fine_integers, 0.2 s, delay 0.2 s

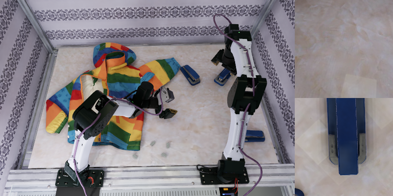R 483 -371 118, 14 -14 -98, -69 -72 0, 79. L 326 -110 53, 14 -91 -39, -99 -16 1, 84. Camera -150 8 953, 49 1 -87, -2 -100 -1
48350,-37090,11777,28354,-11353,2759,7873,32643,-10962,5291,16395,-13833,10759,8429

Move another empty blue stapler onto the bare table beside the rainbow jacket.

50270,-38718,10860,28353,-10413,3504,7972,32648,-10966,5301,16379,-13833,10764,8448
